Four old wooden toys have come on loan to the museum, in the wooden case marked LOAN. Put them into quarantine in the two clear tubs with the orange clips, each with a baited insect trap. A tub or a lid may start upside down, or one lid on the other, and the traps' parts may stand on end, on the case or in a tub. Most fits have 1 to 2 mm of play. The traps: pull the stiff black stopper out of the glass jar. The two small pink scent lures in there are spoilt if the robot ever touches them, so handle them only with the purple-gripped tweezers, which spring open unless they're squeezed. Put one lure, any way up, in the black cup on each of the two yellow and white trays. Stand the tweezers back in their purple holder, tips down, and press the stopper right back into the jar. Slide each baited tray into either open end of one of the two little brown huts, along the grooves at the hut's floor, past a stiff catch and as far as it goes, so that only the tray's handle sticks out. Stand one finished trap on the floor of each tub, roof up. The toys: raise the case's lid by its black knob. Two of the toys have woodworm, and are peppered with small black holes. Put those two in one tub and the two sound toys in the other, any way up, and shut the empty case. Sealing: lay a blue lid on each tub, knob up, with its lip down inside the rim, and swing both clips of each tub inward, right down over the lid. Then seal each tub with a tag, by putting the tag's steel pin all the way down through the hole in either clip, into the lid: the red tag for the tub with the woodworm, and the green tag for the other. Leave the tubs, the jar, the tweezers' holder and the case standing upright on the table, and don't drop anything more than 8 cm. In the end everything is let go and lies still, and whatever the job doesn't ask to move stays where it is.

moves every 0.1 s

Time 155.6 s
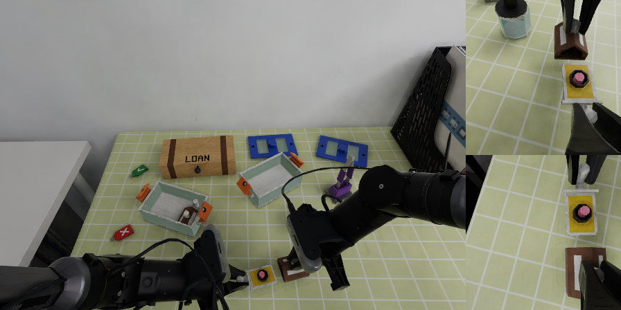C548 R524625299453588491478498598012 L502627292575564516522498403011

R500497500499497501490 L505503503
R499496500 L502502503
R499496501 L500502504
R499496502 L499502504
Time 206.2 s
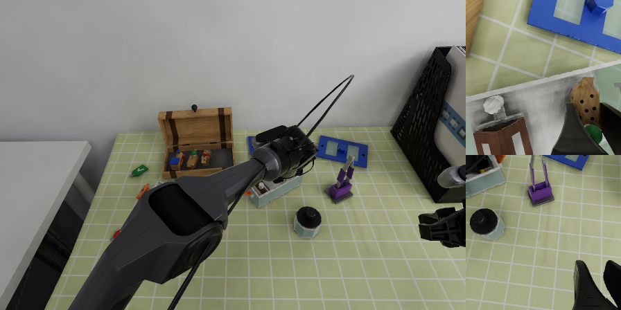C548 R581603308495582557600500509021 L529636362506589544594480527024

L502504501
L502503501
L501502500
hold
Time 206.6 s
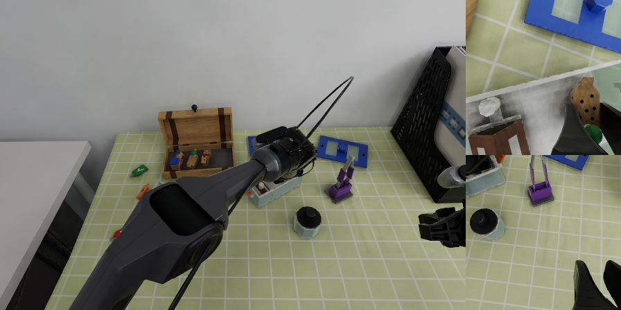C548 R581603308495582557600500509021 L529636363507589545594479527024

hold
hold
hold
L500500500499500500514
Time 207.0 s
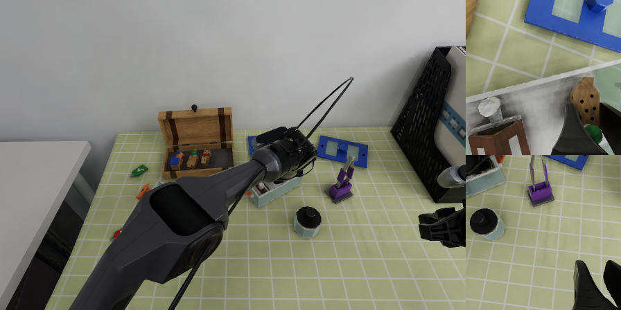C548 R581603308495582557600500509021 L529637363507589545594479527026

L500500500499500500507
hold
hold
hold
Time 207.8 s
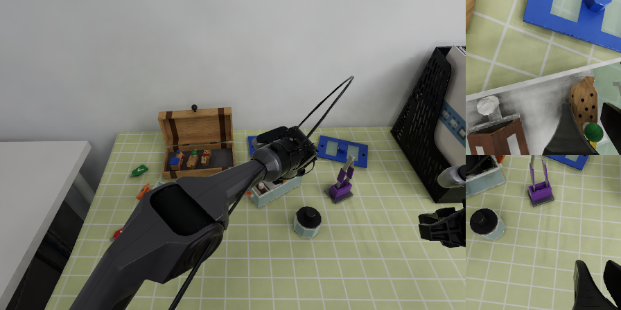C548 R581603308495582557600500509021 L529635362507590544594480527031

L489455491500501501500
L483448492500503500500
L471464497499506501500
L461484502498507503500
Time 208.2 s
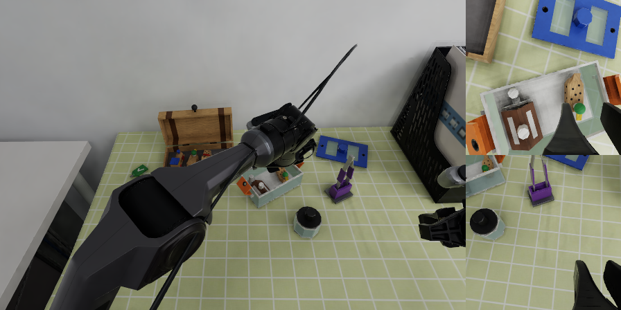C548 R581603308495582557600500509021 L524622360508590542595481523031

L453498507497507504500
L467501507499505502500
L470499507500505501500
L468497507500506501500
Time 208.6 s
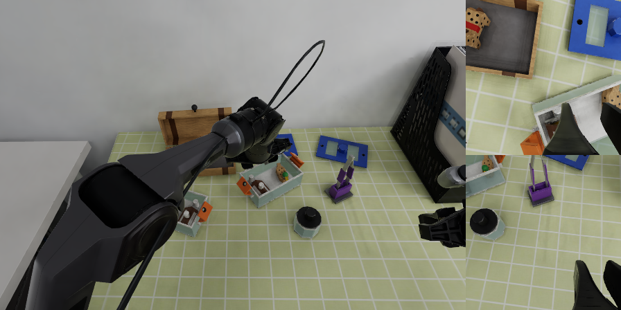C548 R581603308495582557600500509021 L511623361506592538597486518031

L462497507500508502500
L471497507500506501500
L470497508500506501500
L467498508500506501500
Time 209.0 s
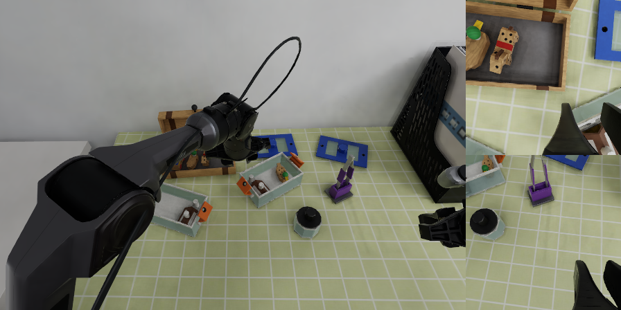C548 R581603308495582557600500509021 L500623363506593535599490512031

L462499507500508502500
L470498506501505501500
L469498507501506501500
L466498507500506501500
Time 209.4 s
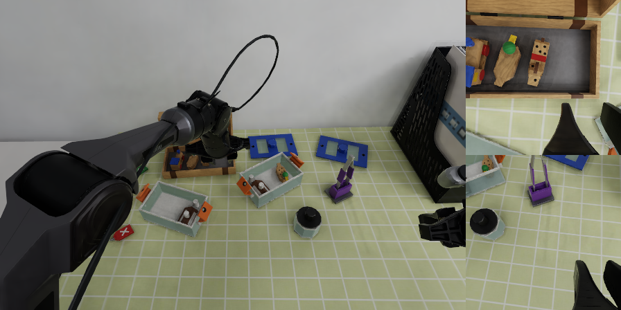C548 R581603308495582557600500509021 L489623365506594533600492506031

L461498507500508502500
L470498506500505501500
L470498507500505501500
L467498507500506501500
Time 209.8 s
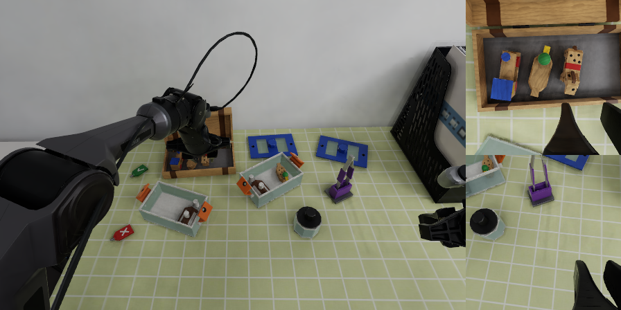C548 R581603308495582557600500509021 L478624367506595530600494499031

L463498506500507502500
L468498505500505502500
L473498504500504502500
L477499503500504501500
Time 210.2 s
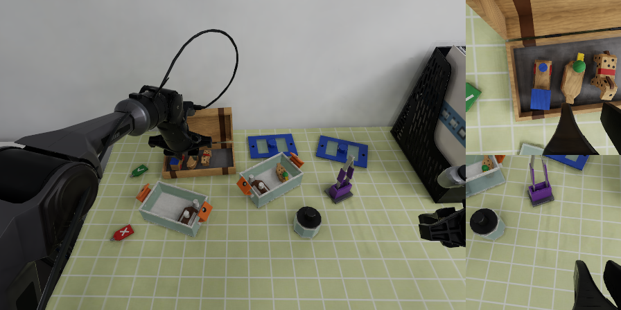C548 R581603308495582557600500509021 L468624369505596529600496493031

L480499502500504501500
L481499501499503501500
L484499500
L487499500499502501500
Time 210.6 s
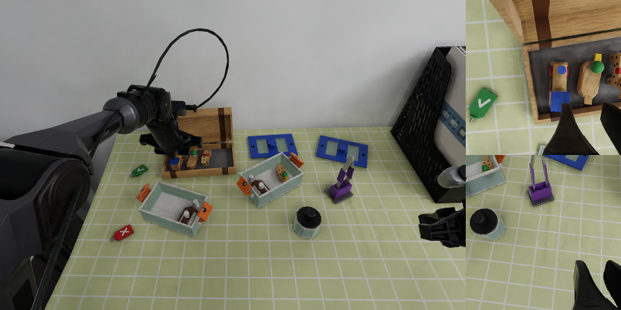C548 R581603308495582557600500509021 L462624370505596528599498489031

L489499500
L490499501
L490499501500501500500
L490499501
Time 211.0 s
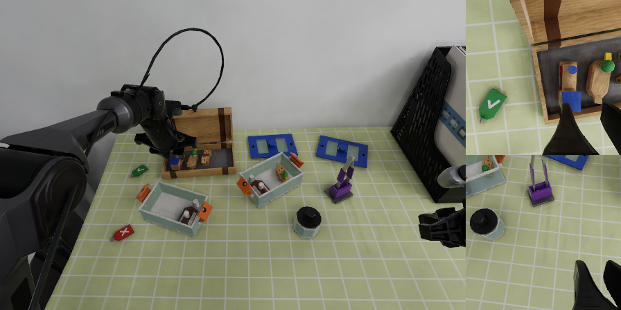C548 R581603308495582557600500509021 L459624370505596527599498487031

L492499501
L496499500
L498499500
hold
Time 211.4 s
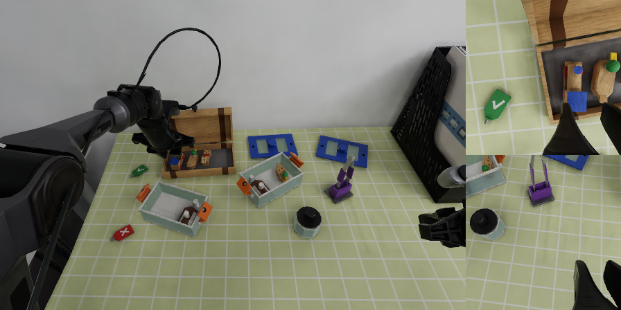C548 R581603308495582557600500509021 L458624370505596527599498487031

hold
L499507501500500500500
L499513503
L499517504500501500500
L500517504
L500514504
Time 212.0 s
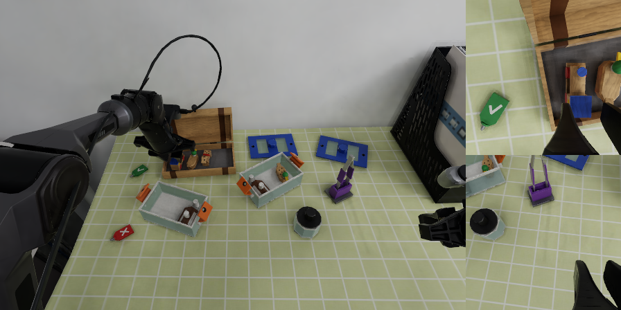C548 R581603308495582557600500509021 L458628371505596526599498486031

L500512503
L500511503
L500512503
L500512503
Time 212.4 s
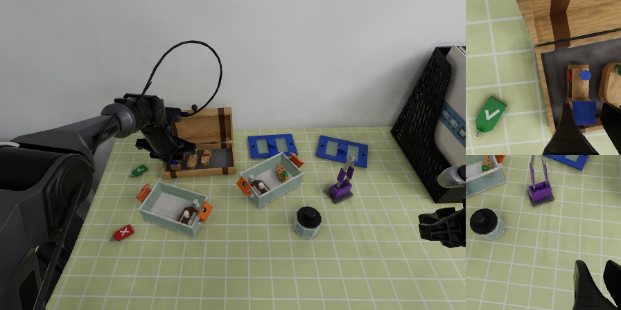C548 R581603308495582557600500509021 L458630371505596526599498486031

L500512503
L500508502
L499506502
L499504501
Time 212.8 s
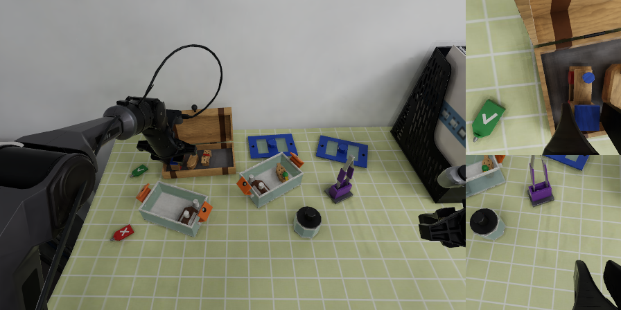C548 R581603308495582557600500509021 L458632372506596526599498486031

L500504501
L500503501
L499503501
L499503501
L500502500
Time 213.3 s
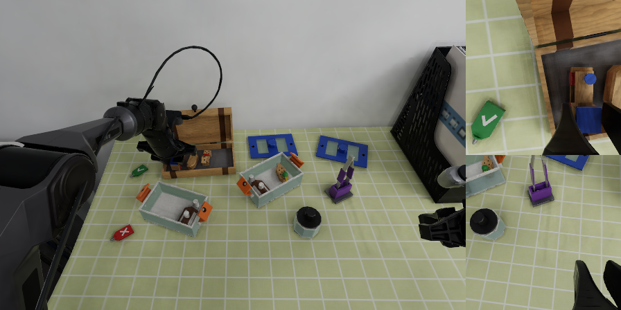C548 R581603308495582557600500509021 L458633372506596527599498486031

hold
hold
hold
hold
L500500500500500500485
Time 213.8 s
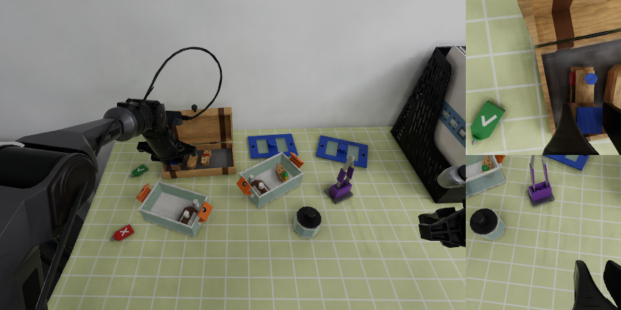C548 R581603308495582557600500509021 L458633372506596527599498486027

L500500500500500500485
L500500500500500500492
L500500500500500500494
L500500500500500500494
L500500500500500500494
L500500500500500500504
hold
L500488500
L500477499
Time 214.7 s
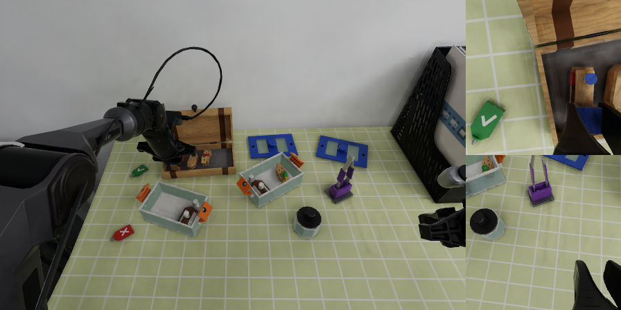C548 R581603308495582557600500509021 L458633372506596527599498486022

L500464498
L500454497
L498457484501503500500
L496464471500506500500
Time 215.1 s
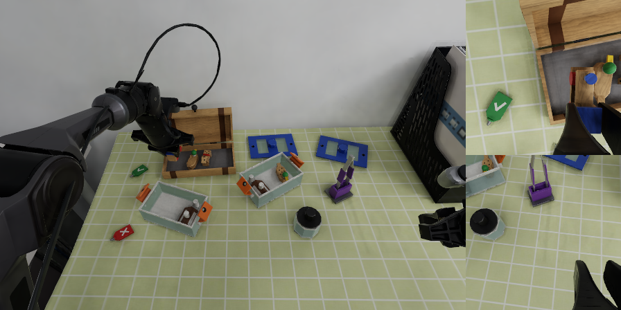C548 R581603308495582557600500509021 L458621370506596528599498485022

L495475469499506500500
L495488463499506501500
L494495459499507501500
L495498461499507501500
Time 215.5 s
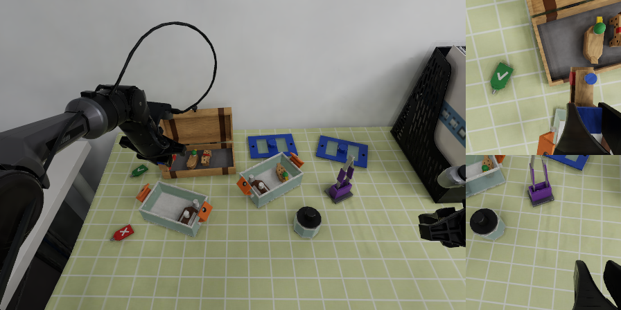C548 R581603308495582557600500509021 L456617357507597525597498477022

L496497464501507500500
L496496467502507500500
L496496470502506500500
L497496477502505500500
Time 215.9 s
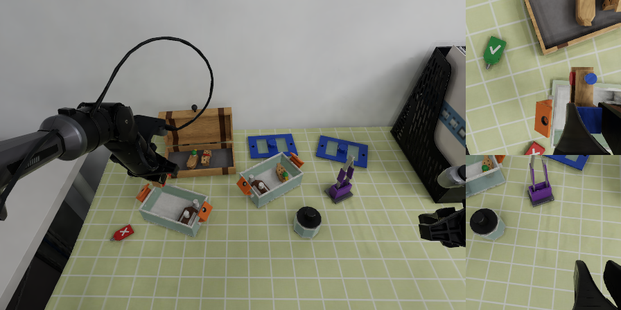C548 R581603308495582557600500509021 L455617345509597524596498470022

L498500483502504500500
L498503487501503500500
L498504490
L498503492501502500500
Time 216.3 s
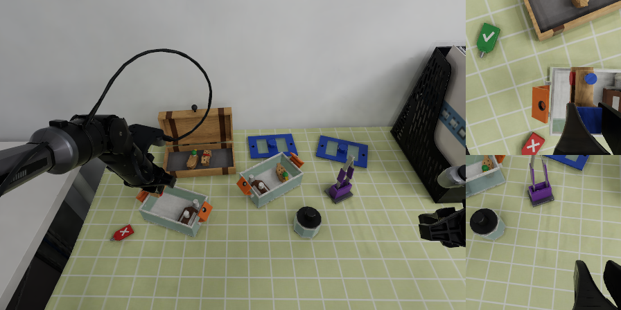C548 R581603308495582557600500509021 L454619340510597524595498467022

L499502493
L499502494
L499502494502501500500
L499502494
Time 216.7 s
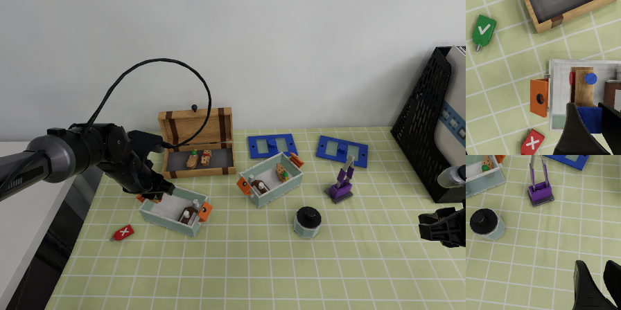C548 R581603308495582557600500509021 L454621338510597524594499466022

L499500496502502500500
L500498499
L500497501
L500496501
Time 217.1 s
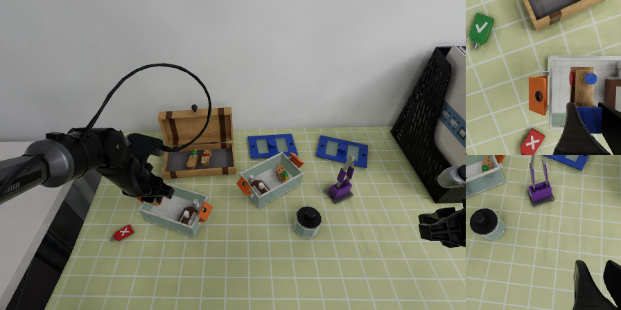C548 R581603308495582557600500509021 L454622337510596524594499465022

L500496501
L500496501
L500497501
hold
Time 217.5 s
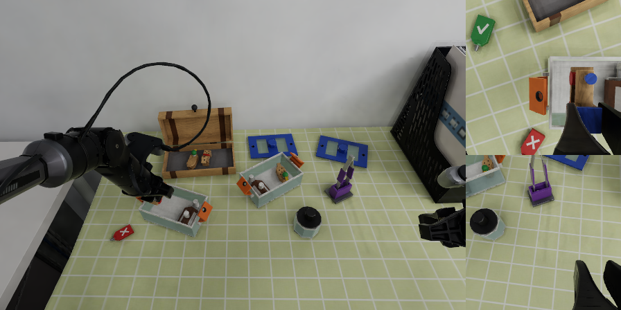C548 R581603308495582557600500509021 L454621337511596525594499465022

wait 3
L501503501499499500500
L502505501499499501500
L502505501
L501508501
L501510501
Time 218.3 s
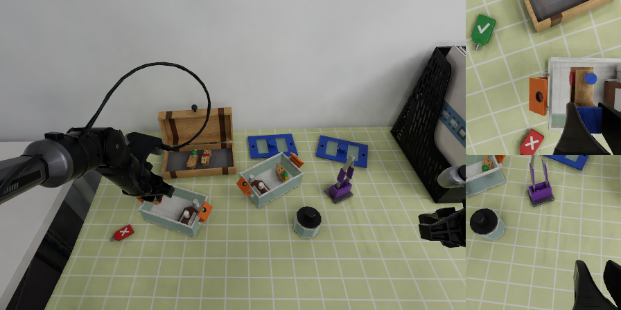C548 R581603308495582557600500509021 L454621338511596525594499466022

L501512501
L501514499
L501515499
L501515499
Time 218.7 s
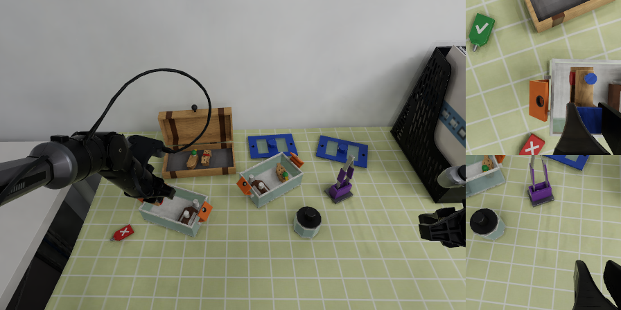C548 R581603308495582557600500509021 L454624338510596526594499466022

L501515499
L501512498
L501512498
L501513498
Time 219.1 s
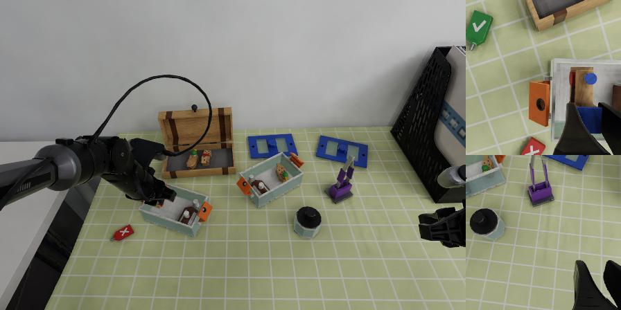C548 R581603308495582557600500509021 L453626338510596526594499467022

L501515498
L502515498
L502515498
L502515498
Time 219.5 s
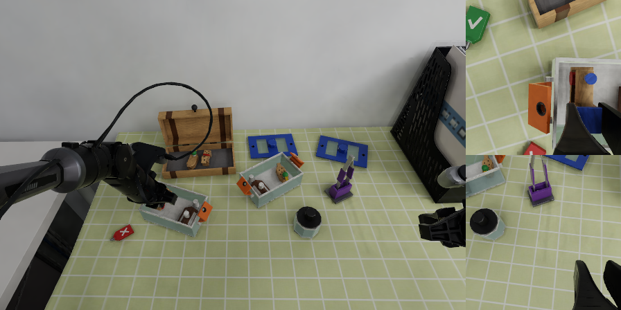C548 R581603308495582557600500509021 L453629338510596526594499467022

L502515498
L502512497
L503511497
L503511498
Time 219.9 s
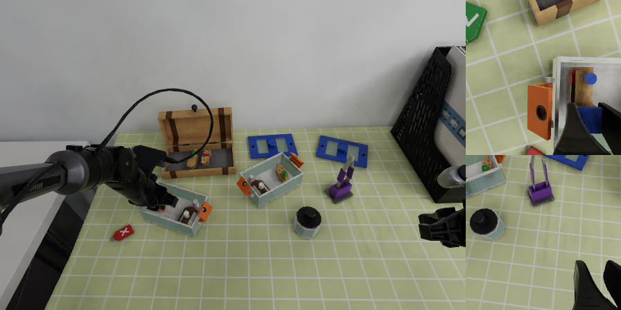C548 R581603308495582557600500509021 L453632338509596526594500467022

L503510498
L502508497
L502506497
L502506497
L502506497
L502506497
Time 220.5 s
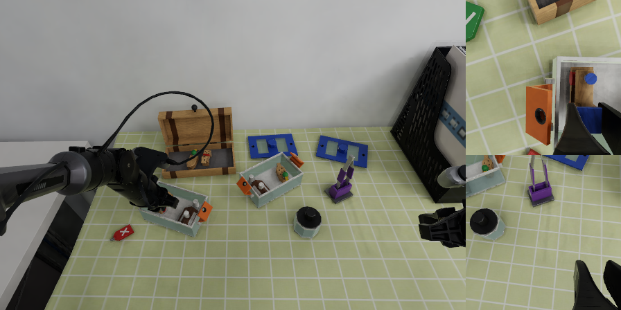C548 R581603308495582557600500509021 L453633338509596526594500466022

L502505497
L502503498
hold
hold
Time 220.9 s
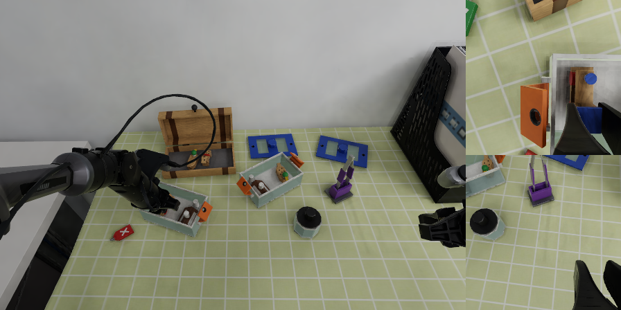C548 R581603308495582557600500509021 L454634338510596525594500466022

hold
hold
L500500500500500500514
L500500500500500500506
hold
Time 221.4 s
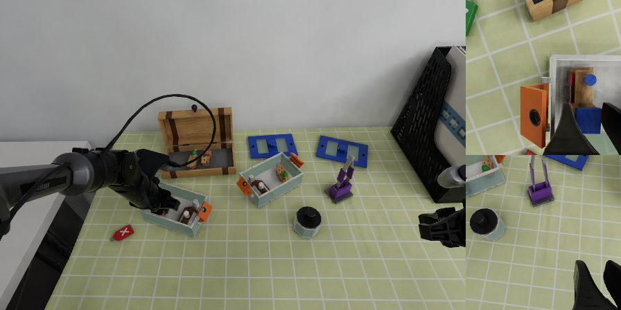C548 R581603308495582557600500509021 L454634338510596525594500466029

hold
hold
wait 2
L499483498
L498466495
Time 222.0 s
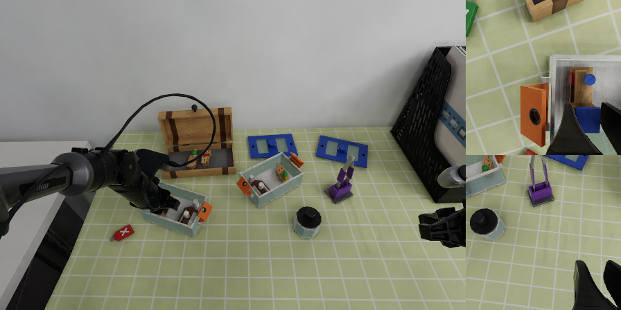C548 R581603308495582557600500509021 L454632337510596525594499465028

L501455500500499500500
L504451508501497500500
L511468520502496500500
L517484529503495499500
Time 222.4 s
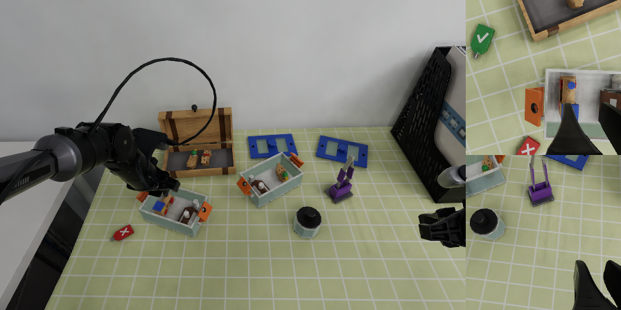C548 R581603308495582557600500509021 L457620341510596527595499468028

L520496533503495499500
L521502535503494499500
L522502537504494499500
L521501539505494499500
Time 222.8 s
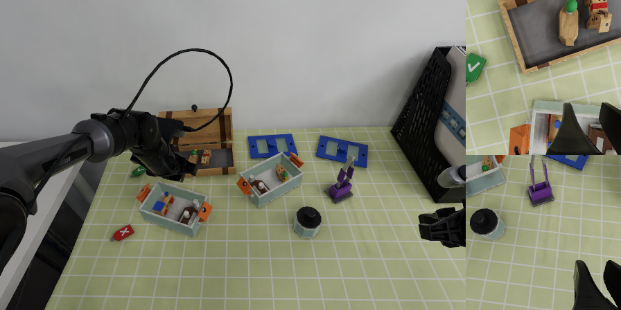C548 R581603308495582557600500509021 L464622352510595530596498474028

L522501540505495499500
L522500541505495499500
L521500538505495499500
L514499527504496499500
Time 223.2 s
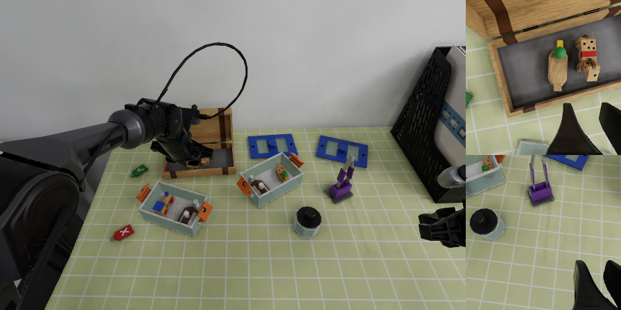C548 R581603308495582557600500509021 L472624364510593535598498479028

L511498521503496500500
L509498519503497500500
L509497519503497500500
L507498516502497500500
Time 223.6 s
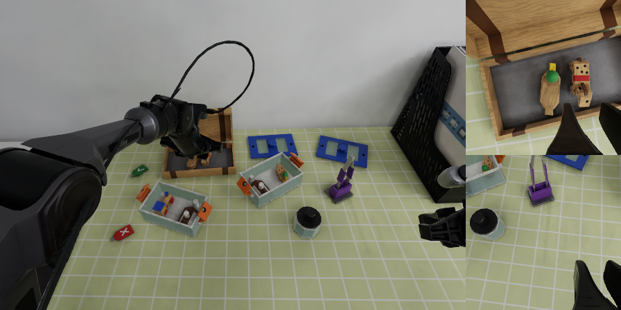C548 R581603308495582557600500509021 L476625370509592538598498482028

L505497513
L504497510
L503497508
L503497508501498501500
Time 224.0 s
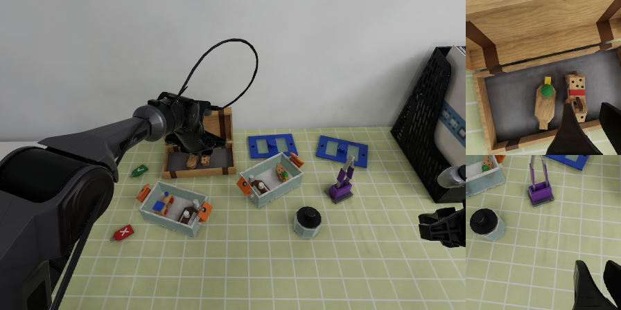C548 R581603308495582557600500509021 L478625374509592539599497483028

L503497508
L502497508
L500496505
L499496502
